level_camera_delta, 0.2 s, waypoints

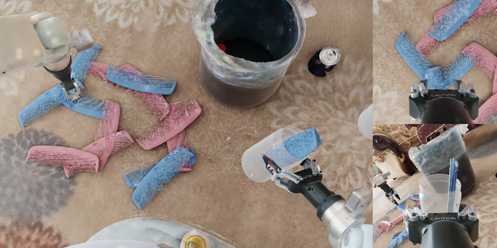R 211 1062 255, -53 37 77, 81 50 31, 86. L -313 1176 453, -5 100 -3, 47 0 -88, 65. Camera 1215, 0 96 29, 100 0 0

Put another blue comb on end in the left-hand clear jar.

R500500500500500500459 L502501503500498499491
